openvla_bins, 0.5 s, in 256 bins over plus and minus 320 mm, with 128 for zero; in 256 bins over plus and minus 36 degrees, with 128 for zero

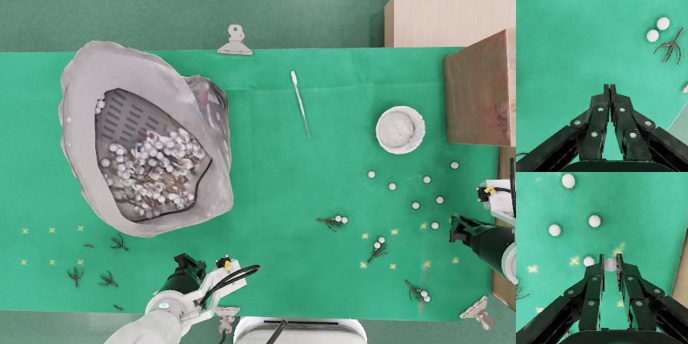R 407 100 818, 7 -13 99, 100 -2 -7, 13. L -121 199 849, 6 -7 100, 36 93 5, 2. Camera 889, -6 10 -99

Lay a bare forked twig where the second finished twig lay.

128 128 128 128 128 128 0 183 120 133 139 120 232 0
